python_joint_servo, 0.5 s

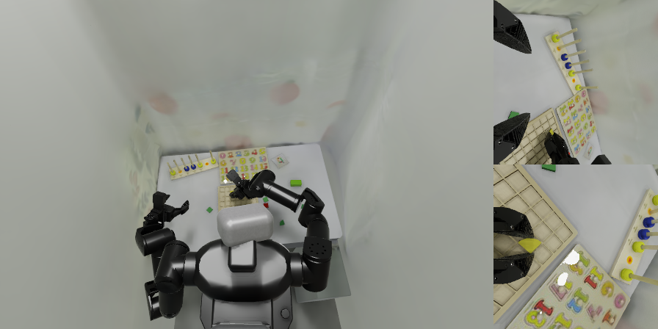R joints -56 -16 73 -79 -66 55 -15, 484 74 28, 32 38 -87, 76 -65 0, 23. L joints 21 11 28 -153 -13 73 -55, 375 328 217, 76 -24 -60, -30 -95 1, 92. Camera -120 -21 1444, 49 1 -87, 0 -100 -1
right.servo_j([-0.971, -0.271, 1.282, -1.383, -1.157, 0.951, -0.265])
right.gripper.move(0.023)
left.servo_j([0.360, 0.186, 0.484, -2.671, -0.222, 1.274, -0.956])
left.gripper.move(0.092)

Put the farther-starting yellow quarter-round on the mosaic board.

right.servo_j([-0.958, -0.258, 1.279, -1.360, -1.159, 0.939, -0.285])
right.gripper.move(0.037)
